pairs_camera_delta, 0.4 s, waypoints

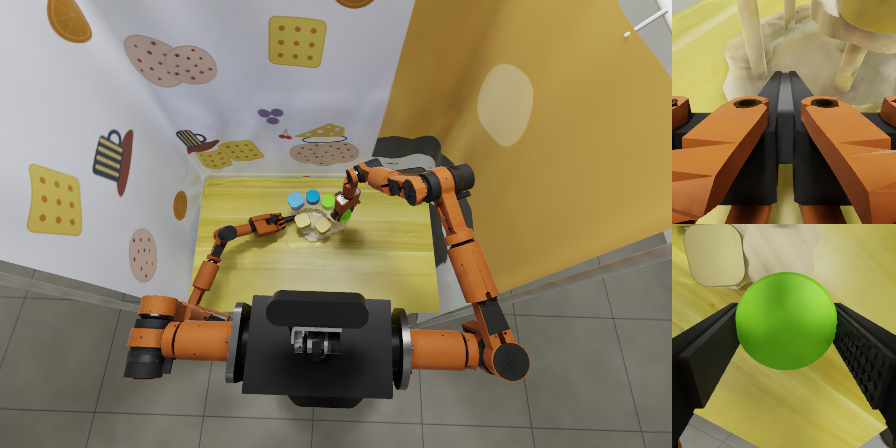R 31 -37 1288, -5 31 95, 79 -58 23, 54. L -184 -24 1452, 74 -20 64, 48 82 -30, 0. Camera 1377, 1 -35 -93

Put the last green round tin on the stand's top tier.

R: position x=-9 y=-4 z=-7 rotation rx=-0.3 ry=+0.1 rz=+0.2 grip=-42 | L: position x=-1 y=+2 z=+1 rotation rx=-0.5 ry=-0.4 rz=+0.4
